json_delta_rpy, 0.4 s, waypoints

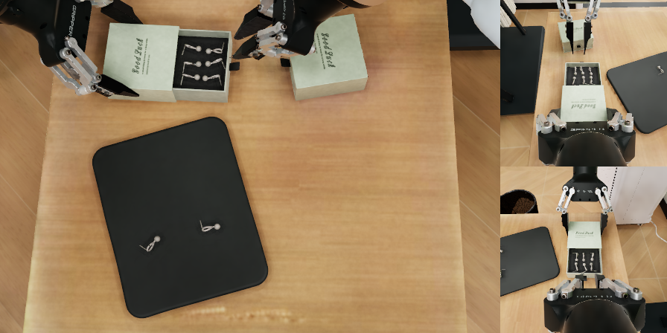R 620 56 527, 1 56 -83, 100 0 1, 20. L 614 172 491, -1 -57 -82, -100 2 0, 78. Camera 303 2 1160, 28 6 -96, 6 -100 -4

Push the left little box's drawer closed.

{"right": {"position": {"x": -6.1, "y": -13.1, "z": -4.1}, "rotation": {"roll": 1.2, "pitch": 0.3, "yaw": 0.1}}, "left": {"position": {"x": -0.1, "y": 0.1, "z": -0.1}, "grip": 0.70}}
